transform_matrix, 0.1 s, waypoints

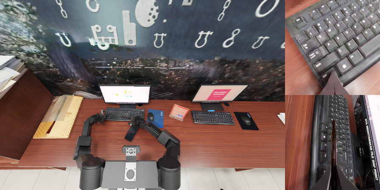R 504 43 69, 57 67 -47, 65 -3 76, 7. L 536 329 29, 52 -40 -76, -61 -79 0, 0. Camera -57 -45 1173, 62 -2 -78, -1 -100 2
right matrix: -0.494 0.654 0.574 0.504 0.741 -0.029 0.671 0.043 0.455 0.756 -0.471 0.069; gripper: 0.007
left matrix: 0.599 -0.612 0.516 0.536 -0.460 -0.790 -0.404 0.329 0.656 0.004 -0.755 0.029; gripper: 0.000

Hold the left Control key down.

right matrix: -0.397 0.701 0.592 0.481 0.708 -0.177 0.684 0.048 0.585 0.690 -0.426 0.078; gripper: 0.000
left matrix: 0.585 -0.618 0.525 0.526 -0.462 -0.786 -0.410 0.329 0.666 -0.003 -0.746 0.051
